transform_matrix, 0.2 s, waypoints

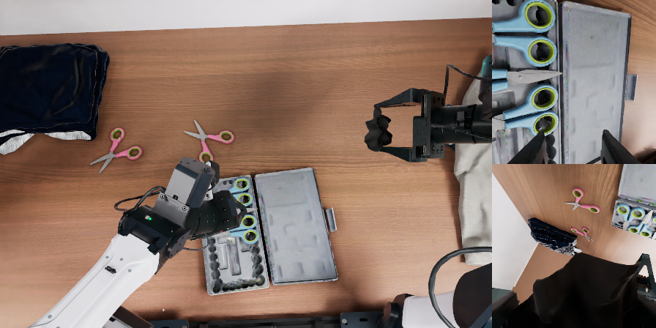R 325 -211 268, 30 72 -62, -92 4 -40, 68. L 224 50 125, 26 -54 -80, 11 -81 58, 34. Camera 29 33 896, 36 -1 -93, -4 -100 0
right matrix: 0.264 -0.916 0.302 0.325 -0.692 0.038 0.721 -0.211 -0.672 -0.399 -0.624 0.268; gripper: 0.068
left matrix: 0.960 0.109 0.258 0.224 0.237 -0.807 -0.541 0.050 0.150 0.581 -0.800 0.125; gripper: 0.034

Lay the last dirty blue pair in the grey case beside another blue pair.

right matrix: 0.263 -0.917 0.301 0.325 -0.691 0.039 0.721 -0.211 -0.673 -0.398 -0.624 0.268; gripper: 0.028
left matrix: 0.723 0.640 0.261 0.228 0.659 -0.524 -0.539 0.050 -0.208 0.561 -0.801 0.125; gripper: 0.033
